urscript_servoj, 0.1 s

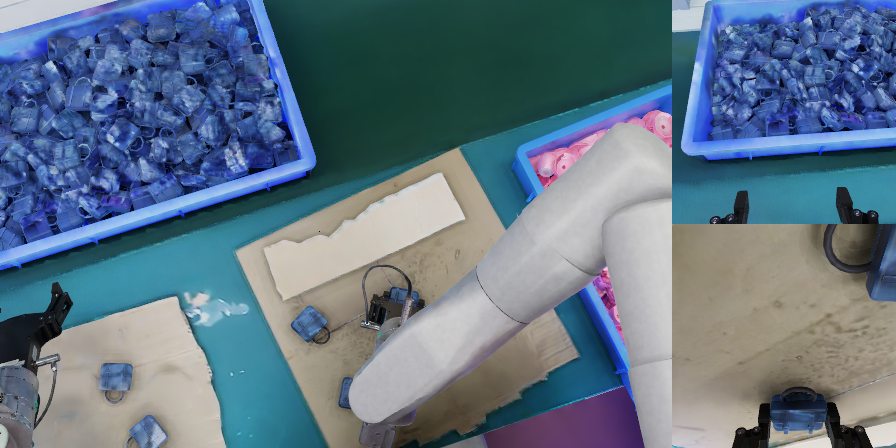R joints 86 12 -133 -113 -18 58 61, 310 -109 26, 41 -24 -88, 51 86 0, 43. L joints 23 49 -14 -124 -66 46 23, 431 345 158, 78 -3 -62, -3 -100 1, 70. Camera 159 35 1098, 26 -8 -96, -30 -95 0
servoj([1.5091, 0.2019, -2.3294, -1.9737, -0.3101, 1.0102, 1.0588]) # right
rq_move(100) # right
servoj([0.4047, 0.8576, -0.2385, -2.1729, -1.1540, 0.7984, 0.3983]) # left
rq_move(0) # left

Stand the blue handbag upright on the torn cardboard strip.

servoj([1.5090, 0.2041, -2.3280, -1.9736, -0.3101, 1.0081, 1.0576]) # right
rq_move(134) # right
